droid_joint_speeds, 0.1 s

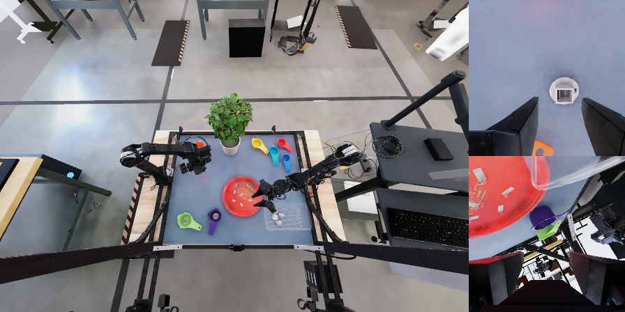R joints 22 81 31 24 2 31, -145 -90 142, -31 84 -44, -88 -8 46, 51. L joints 19 84 48 -55 0 83, 75 249 67, -1 0 -100, -45 89 0, 33. Camera -301 19 1035, 43 0 -90, 0 -100 0

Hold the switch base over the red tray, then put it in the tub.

[-0.01, 0.04, -0.05, 0.14, 0.00, -0.11, 0.35, 0.05, -0.01, -0.01, -0.05, -0.01, 0.20, 0.59]
